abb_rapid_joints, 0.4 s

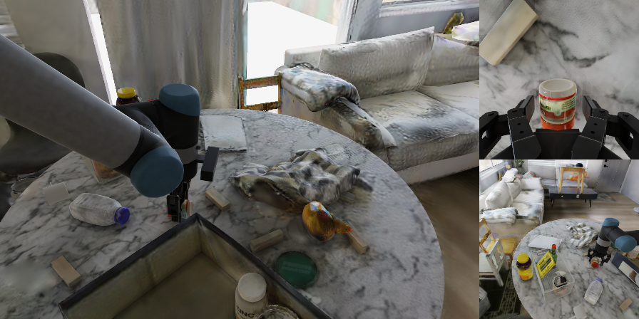R joints -204 -66 116 -134 -86 35, 521 -69 29, -5 9 -99, -86 -50 0, 60. Camera 143 -511 572, 66 47 -58, 58 -82 0
MoveAbsJ [-204.1,-66.0,115.7,-134.4,-86.2,35.5], vmax, fine, tool0;
g_MoveTo 60.0;

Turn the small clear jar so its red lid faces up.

MoveAbsJ [-191.5,-62.1,130.2,-179.4,-112.4,44.1], vmax, fine, tool0;
g_MoveTo 60.1;
